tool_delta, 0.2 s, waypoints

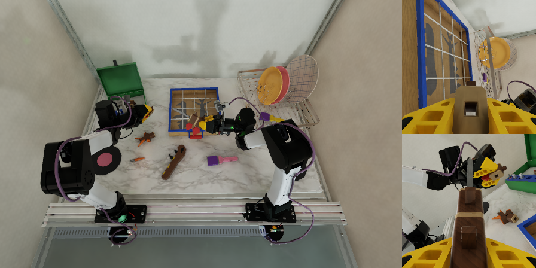R 15 667 443, -100 -4 5, 1 60 80, 22. L -219 684 517, 73 24 64, 36 -93 -7, 22. Camera 854, 2 86 51, 100 -2 0

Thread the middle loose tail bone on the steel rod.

R505483484497504538478 L472537533476493480478
